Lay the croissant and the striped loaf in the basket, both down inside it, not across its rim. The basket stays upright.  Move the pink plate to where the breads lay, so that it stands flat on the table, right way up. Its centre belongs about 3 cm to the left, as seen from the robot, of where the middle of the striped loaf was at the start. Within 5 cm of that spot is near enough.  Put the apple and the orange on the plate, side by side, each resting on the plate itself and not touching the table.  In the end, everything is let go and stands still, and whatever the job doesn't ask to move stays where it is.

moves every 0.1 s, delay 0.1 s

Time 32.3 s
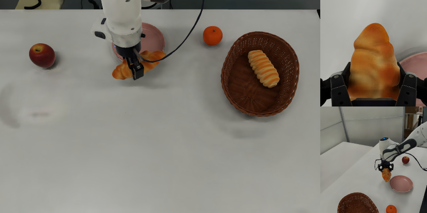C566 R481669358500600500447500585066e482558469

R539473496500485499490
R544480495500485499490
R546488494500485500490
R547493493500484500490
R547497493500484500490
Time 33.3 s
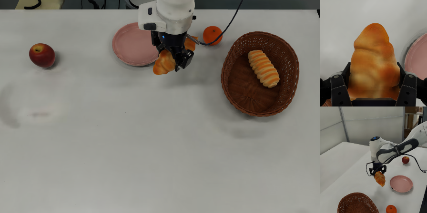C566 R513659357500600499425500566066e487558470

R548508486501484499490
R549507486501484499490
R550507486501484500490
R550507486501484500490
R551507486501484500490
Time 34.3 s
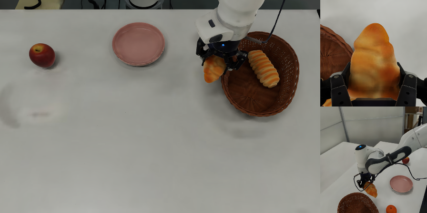C566 R548659354500600499408500539066e497565459

R552513486501484500490
R552516486501484500490
R552522486501484499490
R551526486501484499490
R546533486501484499490
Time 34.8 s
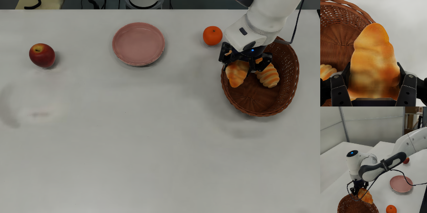C566 R565662352500600499403500524066e503571453

R543538487501484500490
R534543488501485500490
R527544489501486499490
R521539490501488498490
R516535490500490498490
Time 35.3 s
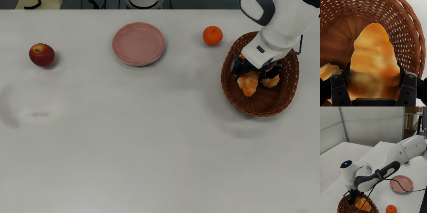C566 R574674351498600501401498511066e508578446

R513530491499491498490
R512526492499492498490
R512522494499493498490
R511520495499494498490
R511519495499495497490
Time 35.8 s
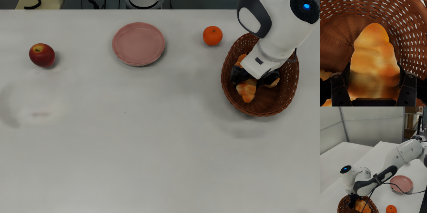C566 R575681350498600501400498506066e510582444

R510520495499495497490
R510520495499496498490
R509521496499496498490
R509518496499496498490
R509515496499496498490
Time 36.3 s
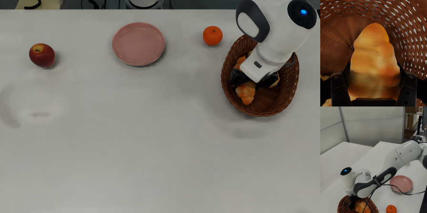C566 R575684349498600501400498505066e510583443

R509512496499496498490
R509511496498496498516
R509510496498496498516
R508510497499496498516
R508511498499496498510
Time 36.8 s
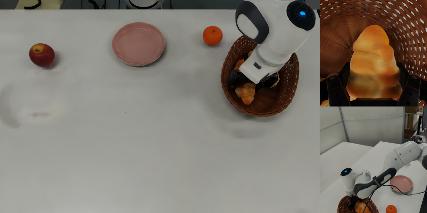C566 R575684349498600501400498505082e510583442

R508511498499496498500
R508511498499496498500
R508511498499496498500
R508511498499496498500
R507510499499497498500
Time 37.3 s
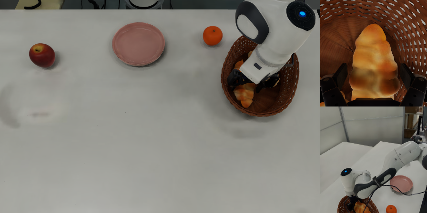C566 R576686348499600500400499503083e511583442

R505507500
R503504501
hold
hold
hold
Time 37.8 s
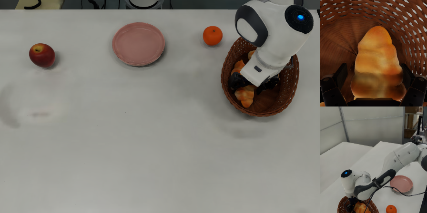C566 R577687348500600500400500502083e511584442

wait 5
R500498501
R500498501
R500498501
R500498501
R500498501
R500485501
R500472501
R498459502501500501500
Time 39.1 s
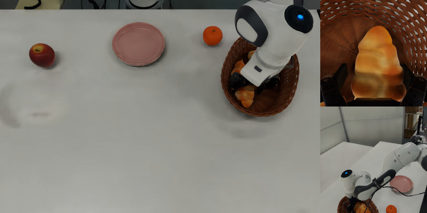C566 R578686348501600499400501502083e511583443

R495451505502501503500
R488451510502501505500
R482454514502501505500
R474463519502501506500
R466470523501501506500
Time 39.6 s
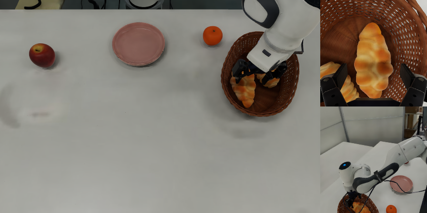C566 R575669350498600499400498502083e508577447

R458479528501501507500
R451485530501501507500
R448489532501501508500
R446491533501501508500
R446494533500500508500
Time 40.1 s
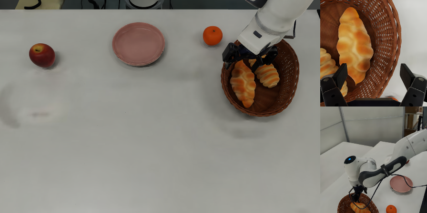C566 R563664359493600501400493503083e503569456

R447495533499500508500
R448496532499500508460
R449496531498500507460
R449497529498500507460
R449497528498500506461
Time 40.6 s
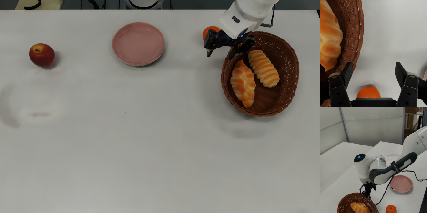C566 R547663371485599503401485503059e497561466

R450497528498499506471
R451496527497499506482
R451497527497499506492
R451497527497500506500
R451499527497500506500
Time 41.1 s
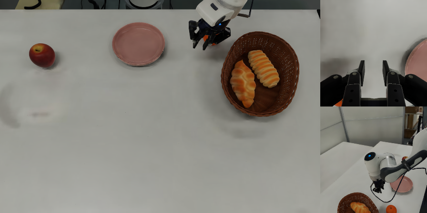C566 R530664382479598504402479504031e491556478

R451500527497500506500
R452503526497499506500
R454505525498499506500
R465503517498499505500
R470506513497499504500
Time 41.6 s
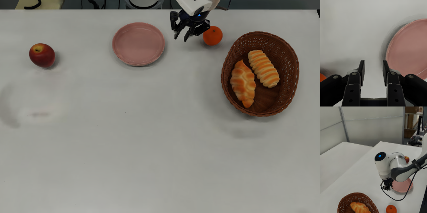C566 R517666391474596504404474504031e487554487

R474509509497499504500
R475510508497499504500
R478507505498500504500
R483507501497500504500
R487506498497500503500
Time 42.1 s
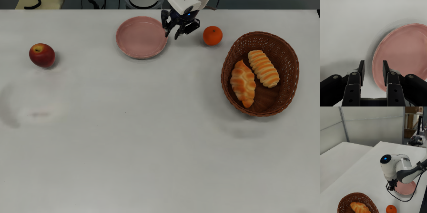C566 R511671396471596504404471503031e485553490

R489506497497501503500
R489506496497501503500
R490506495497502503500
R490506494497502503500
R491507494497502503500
